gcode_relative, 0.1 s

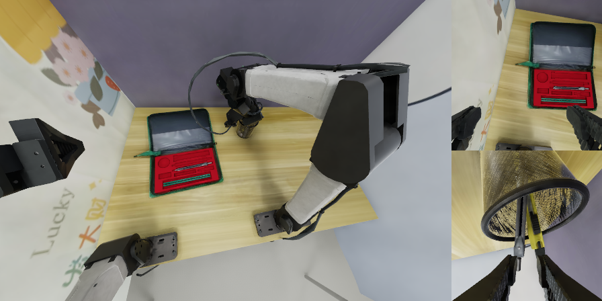R 390 -213 134, 29 -62 -73, 95 11 28, 19. L 176 247 334, 61 6 -79, 10 -100 0, 81. Camera 53 13 518, 44 -17 -88, -18 -98 9

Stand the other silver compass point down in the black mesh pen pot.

T1 G91 G1 X-0.3 Y0.4 Z0.1 A0.0 B0.0 C0.0 S18.5
